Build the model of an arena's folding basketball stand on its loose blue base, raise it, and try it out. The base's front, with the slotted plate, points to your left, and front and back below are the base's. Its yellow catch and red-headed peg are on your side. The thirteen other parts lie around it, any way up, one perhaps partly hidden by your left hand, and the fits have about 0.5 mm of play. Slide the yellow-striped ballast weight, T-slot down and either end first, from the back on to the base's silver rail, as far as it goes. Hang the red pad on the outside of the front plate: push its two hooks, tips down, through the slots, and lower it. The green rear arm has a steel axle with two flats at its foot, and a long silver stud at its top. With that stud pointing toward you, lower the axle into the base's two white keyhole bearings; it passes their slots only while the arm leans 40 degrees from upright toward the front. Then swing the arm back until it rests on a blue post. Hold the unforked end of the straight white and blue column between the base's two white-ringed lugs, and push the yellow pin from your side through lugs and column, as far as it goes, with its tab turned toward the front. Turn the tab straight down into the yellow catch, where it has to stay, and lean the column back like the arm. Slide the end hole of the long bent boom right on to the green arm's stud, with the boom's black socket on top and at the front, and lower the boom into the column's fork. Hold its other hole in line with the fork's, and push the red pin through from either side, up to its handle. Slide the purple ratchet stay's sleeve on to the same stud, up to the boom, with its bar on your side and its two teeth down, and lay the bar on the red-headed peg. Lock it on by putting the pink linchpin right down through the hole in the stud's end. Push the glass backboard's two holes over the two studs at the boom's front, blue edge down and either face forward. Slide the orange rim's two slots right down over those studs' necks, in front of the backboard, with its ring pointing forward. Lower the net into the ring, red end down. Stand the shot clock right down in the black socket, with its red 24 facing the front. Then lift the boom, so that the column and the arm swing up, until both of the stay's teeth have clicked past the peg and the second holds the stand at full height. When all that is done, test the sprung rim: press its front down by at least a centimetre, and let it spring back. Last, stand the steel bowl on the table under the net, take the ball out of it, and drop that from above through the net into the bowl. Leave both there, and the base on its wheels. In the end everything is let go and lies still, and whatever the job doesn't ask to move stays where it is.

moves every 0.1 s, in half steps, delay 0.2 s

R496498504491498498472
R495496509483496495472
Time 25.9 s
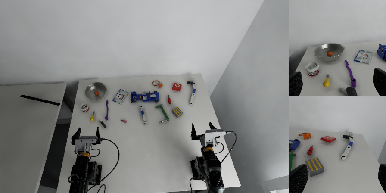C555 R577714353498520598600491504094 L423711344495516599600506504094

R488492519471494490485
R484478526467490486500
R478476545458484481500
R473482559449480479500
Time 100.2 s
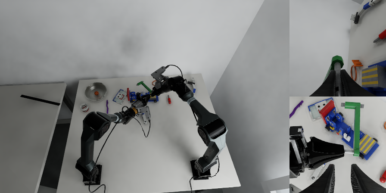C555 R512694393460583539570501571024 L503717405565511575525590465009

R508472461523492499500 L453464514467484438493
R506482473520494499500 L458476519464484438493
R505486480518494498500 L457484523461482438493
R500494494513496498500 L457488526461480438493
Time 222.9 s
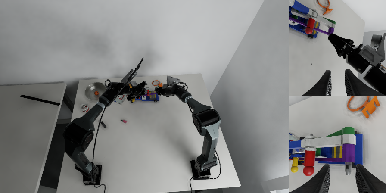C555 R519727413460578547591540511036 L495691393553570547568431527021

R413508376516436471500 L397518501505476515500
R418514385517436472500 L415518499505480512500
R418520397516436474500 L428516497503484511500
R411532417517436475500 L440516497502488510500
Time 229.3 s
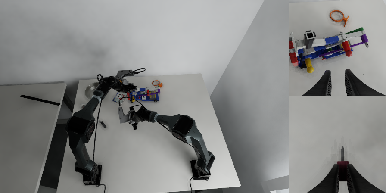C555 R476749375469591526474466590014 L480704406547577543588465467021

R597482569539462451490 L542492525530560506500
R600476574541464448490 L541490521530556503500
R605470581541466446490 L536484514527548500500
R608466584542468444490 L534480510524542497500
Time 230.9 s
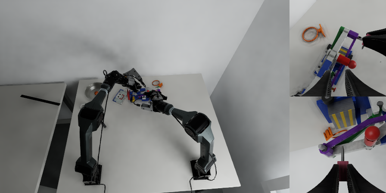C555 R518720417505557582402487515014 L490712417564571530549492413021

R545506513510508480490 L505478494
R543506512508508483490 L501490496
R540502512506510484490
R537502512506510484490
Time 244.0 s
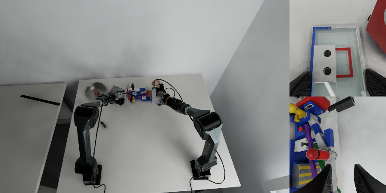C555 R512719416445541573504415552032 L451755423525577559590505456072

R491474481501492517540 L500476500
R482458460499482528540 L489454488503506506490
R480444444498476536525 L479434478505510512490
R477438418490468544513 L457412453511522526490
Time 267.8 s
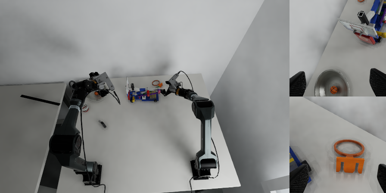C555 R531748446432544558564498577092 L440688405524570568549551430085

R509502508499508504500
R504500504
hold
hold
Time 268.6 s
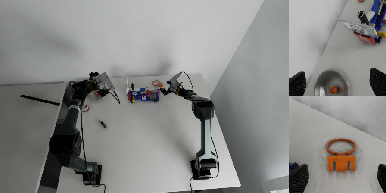C555 R533749448435544562569500573092 L440688405524570568549551430085

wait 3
R496502504500498500470
R490504508500500500470
R486506512500500500483
R482502516
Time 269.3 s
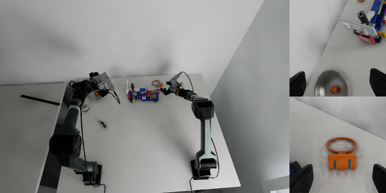C555 R533749447435544561569500573072 L440688405524570568549551430085

R483500519
R480500519
R480502519
R481502518
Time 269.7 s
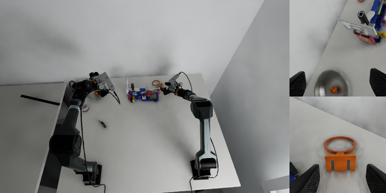C555 R531752449435544562569501572063 L440688405524570568549551430085

R482500516
R484498515
R485496516
R484496518
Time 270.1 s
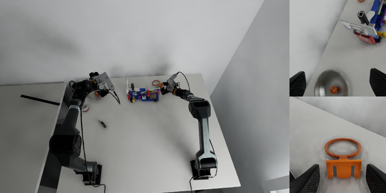C555 R528754451434544561569501573063 L440688405524570568549551430085

R487496515
R491492510
R495490509
R496488507
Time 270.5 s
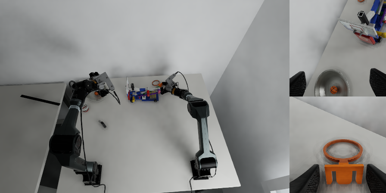C555 R526755453434544561569501573063 L440688405524570568549551430085

R496486507
R497486506
R497488506
R499490504
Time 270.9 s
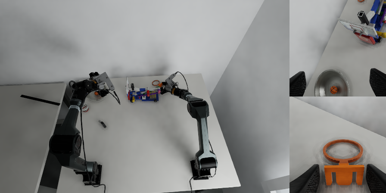C555 R526755453434544561569501573063 L440688405524570568549551430085

R500492503
R500494500
R500496500
R500496500
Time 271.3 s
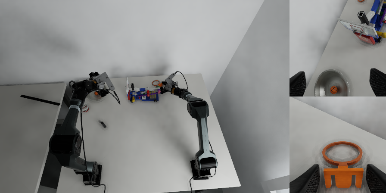C555 R526754453435544561569501573063 L440688405524570568549551430085

R500496500
R500496500
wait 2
R500498500500498500460
R500498500500498500460
R500500500500500500460
R500500500500500500460
R500500500500500500460
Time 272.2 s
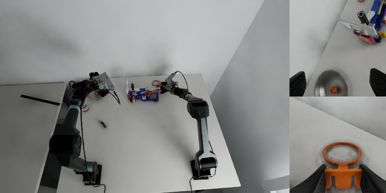C555 R526754453434544561568500573044 L440688405524570568549551430085

R500498500499500501460
hold
hold
hold
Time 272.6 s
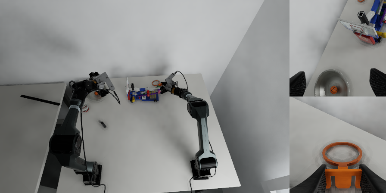C555 R526754453434544561568501573044 L440688405524570568549551430085

hold
R503480500501500499490 L520510502493502493460
R506462500 L541520502485504487460
R534452504509498487490 L571536502476508479460
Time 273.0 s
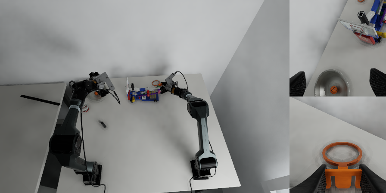C555 R526754453434545561568501573044 L440688405524570568549551430072

R563454505514498475490 L594552501467508471470
R588454498522496461490 L613562494459510465483
R599452492529494450490 L624564488454510461494
R547432469532488459490 L618556483456510465500
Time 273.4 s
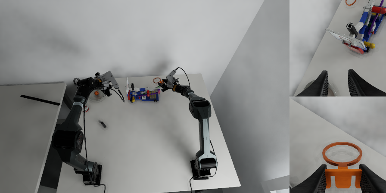C555 R531744454436546562565489575044 L452693405535574557551536422024

R493416451531482472490 L606548478457510470500
R446410435526480486490 L588540477463508475500
R420412428522478496490 L575536476469508480500
R408418420519478503490 L559534483478506486500
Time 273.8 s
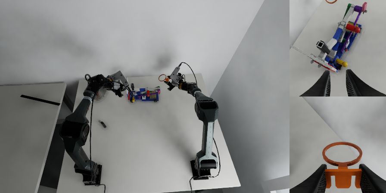C555 R535729448439546564553463577044 L469700404548578540552512415023

R406424416517478508490 L546532488484504491500
R410432408513480509490 L531522490488502492500
R413440403511482512490 L518512492493502493500
R417456395504482517490 L512506492493502493500
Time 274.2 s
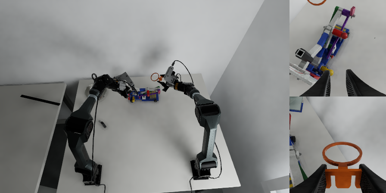C555 R519713434429537560542454578044 L476705403552579534551504414023

R416470390498482520490 L511504491494502495500
R422502392484486523490 L509504490494502495500
R430526399473488524490 L509502490494502495500
R443548417466492523490 L507504490496502496500
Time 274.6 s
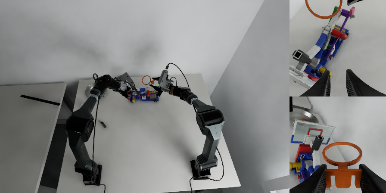C555 R506703416420528553537455581044 L476705403552578534551503414023

R454558429463494520490 L504504490
R465556444463496517490 L501506493
R469552451467496516490 L500504494
R475546459471498514490 L498502496
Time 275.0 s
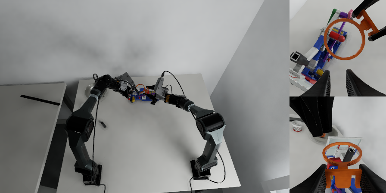C555 R498707403416528546537469587044 L477705402554577533551501414023

R478542461474498511490 L500502497
R486534474481498509490
R489528485486498506490
R493524493490498505490
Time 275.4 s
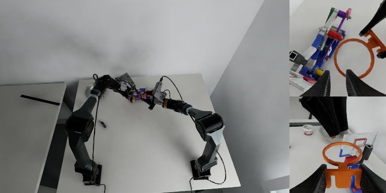C555 R495711396414528542539482591044 L477705402554578532550500414023

R494524495492498503490
R494524495492498503490
R494524495492498503490
R496522496492498503490
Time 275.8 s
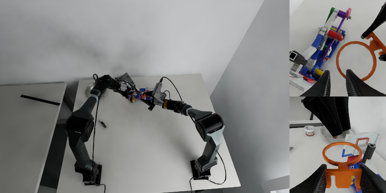C555 R495711396414528542539483591044 L477705402554578532550500414023

R496522499493498502490
R497518500
R500510500
hold
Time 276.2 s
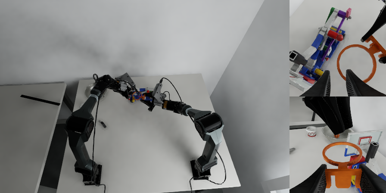C555 R494713395413528541538487591044 L477705402554578532550500414023

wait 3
L509510505
L516522509
L523530513
L525534517
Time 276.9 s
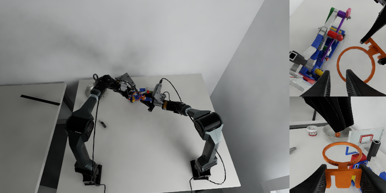C555 R494713395413528540538487592044 L478706402554578532550500413023

L522530517
L518526516
L515518513
L512514514
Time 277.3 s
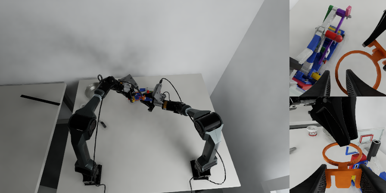C555 R494713395413528540538487592044 L482712403554578531550500413023

L508508510
L505502507
L503498506
L503496506
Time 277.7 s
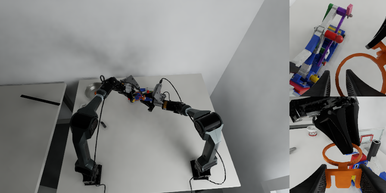C555 R494713395413528540538487592044 L483714404554578531550499414023

L503496506
L502498504
L500498503
hold
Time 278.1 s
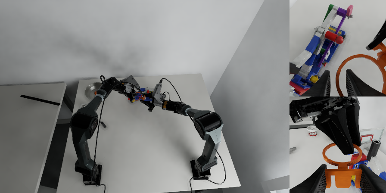C555 R494713395413528540538487592044 L483714405554578531550500414023

hold
hold
L500500500500500500478
L500500500500500500478
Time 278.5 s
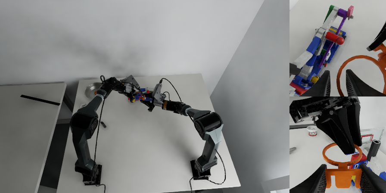C555 R494713395413528540538487592044 L483714405554578532550500414023

L500500500500500500490
L499498501500500500495
hold
hold
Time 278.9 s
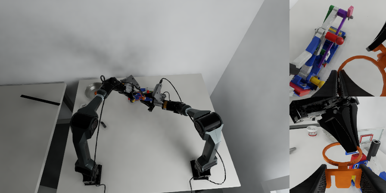C555 R494713395413528540538488592044 L484714405554578532551499414006

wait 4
R499500499501500499514
R499500499501500499514
R499502499501500499512
hold
hold
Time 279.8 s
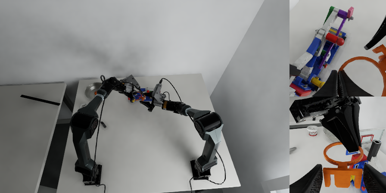C555 R494713395413528540538487592056 L484713405554578532550501413005

hold
hold
hold
hold
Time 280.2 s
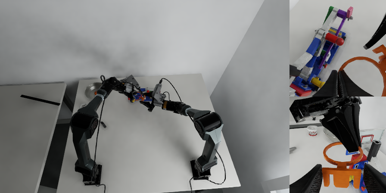C555 R494713395413528540538487592056 L484713405554578532550500413005

hold
R521494495
R540488485
R566480498504508498500
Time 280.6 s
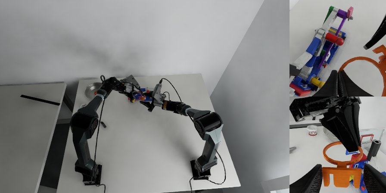C555 R494714395413528540538487592056 L484713405554578532550500414005

R584470514508512497500
R585468537512518495500 L483490501496498499496
R579472550514522494500 L468480503493494496496
R568480550514520494500 L445464501488488492496
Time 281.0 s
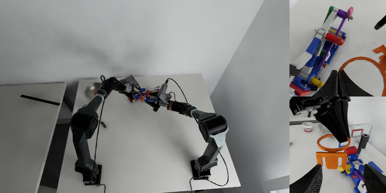C555 R506711397416529547544483588056 L484713405554578531550499414005

R561486549512520492500 L431452502488484489496
R553486543511518494500 L410440513490480491496
R546484539510516495500 L395430524493476493496
R531484528508512497500 L385436544497470500496
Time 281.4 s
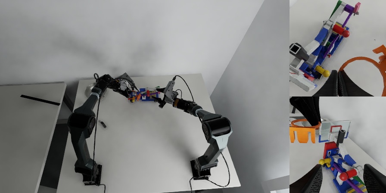C555 R515710403422529556551476583056 L472709406554579530557491418005

R519484520506508500500 L378448557502466510496
R512486514504504501500 L379476571502464515496
R509486511 L381502581501462520496
R509486511 L425540577497470516496
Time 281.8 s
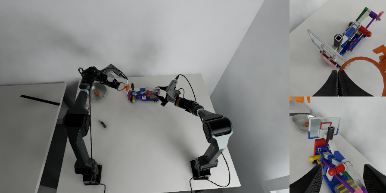C555 R518709405425529559553474580056 L453698415546580540571494430005

R506486511 L465566568495478512496
R505488507 L501574552495488506496
R502492504 L522568544497494503496
L519534530
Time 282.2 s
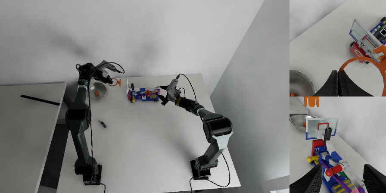C555 R519708407425528560554473580056 L444709425534585541581496441005

L509506519506498503496
L501488514509498502496
L498482511509498502496
L499484510509498502496
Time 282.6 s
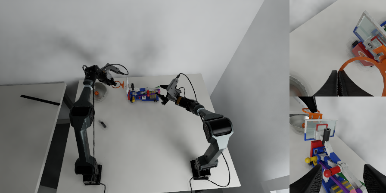C555 R519708407426528561554473579056 L446715428534586539581494441005

L499484510509498502496
L505500512506498503496
L512518514501500501496
L515528511
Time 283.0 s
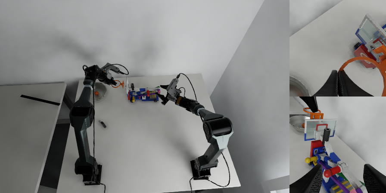C555 R519707407426528561555473579056 L446715429533585541581496442005

L512538508
L507530504
L504520501
L503512500
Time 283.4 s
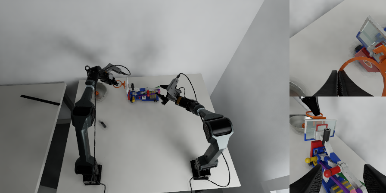C555 R519707407426528561555473579056 L448718430533585541582497442005

L501508499
L501508499
L501508499
L501506499
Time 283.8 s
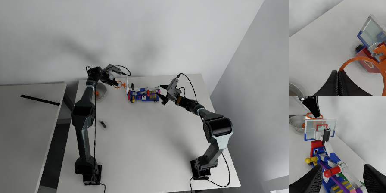C555 R519707407426528561555473579056 L448719431532585541582497443005

L501504499
hold
hold
hold
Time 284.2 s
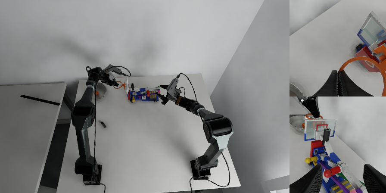C555 R519707407426528561555473579056 L448720430532585541581497442005

hold
L504502501499498499496
L508504500497496500496
L510504501497494500496
L510502501497492500496
L506500503497490500496
L503500503497490500496
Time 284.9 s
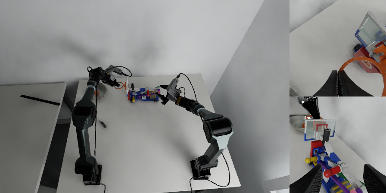C555 R519707407426528561555473579056 L450721430533586540582496443005

L503498503500492500496
L503496503
L503496503
L501496501
